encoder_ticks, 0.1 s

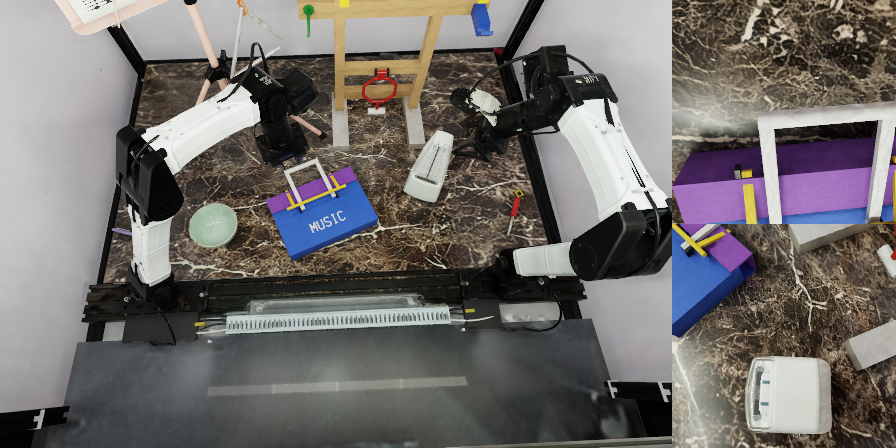R joints 6 75 73 -67 -34 -56, 272 -284 225, 26 58 -77, 91 -41 0, 73. L joints -46 120 112 -78 0 -67, 288 95 127, 4 -6 -100, 34 -94 7, 30. Camera -189 -3 878, 38 -1 -92, -4 -100 -1
2117,2900,2884,1287,1656,1412,73,1522,3411,3317,1166,2048,1287,30

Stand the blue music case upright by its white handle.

2117,2900,2884,1287,1656,1412,75,1527,3429,3337,1115,2036,1269,30
